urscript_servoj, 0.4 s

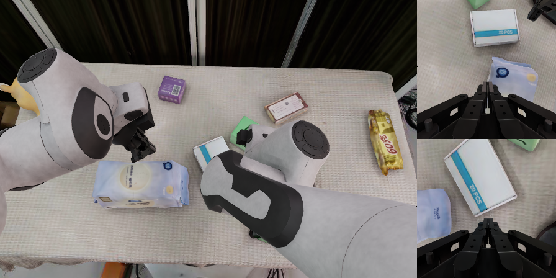R joints -6 3 31 -152 39 157 -57, 385 -53 85, -2 29 -96, 1 -96 -29, 1. L joints 6 -4 -12 -146 -32 138 41, 436 154 157, -2 -34 -94, -92 -37 15, 1. Camera 204 0 843, 36 2 -93, 9 -100 1
servoj([-0.1027, 0.0608, 0.5328, -2.6567, 0.6740, 2.7351, -0.9954]) # right
rq_move(251) # right
servoj([0.1058, -0.0704, -0.2053, -2.5534, -0.5578, 2.4155, 0.7122]) # left
rq_move(251) # left

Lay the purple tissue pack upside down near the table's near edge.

servoj([-0.1310, 0.0462, 0.5208, -2.6228, 0.7818, 2.5966, -0.9188]) # right
rq_move(254) # right
servoj([0.1719, -0.1229, -0.0894, -2.6257, -0.6721, 2.3514, 1.0181]) # left
rq_move(254) # left
